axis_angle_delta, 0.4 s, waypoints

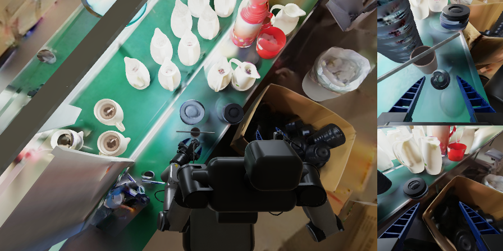R 248 -218 153, 81 13 -57, 15 -99 -2, 102. L 193 186 27, 59 -49 -64, -63 -78 1, 80. Camera 62 237 1509, 16 -1 -99, -2 -100 1

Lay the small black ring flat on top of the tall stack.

left position: 0.3 -0.2 -0.6; rotation: 0.42 -0.43 -0.80 0.2; gripper: 8.1
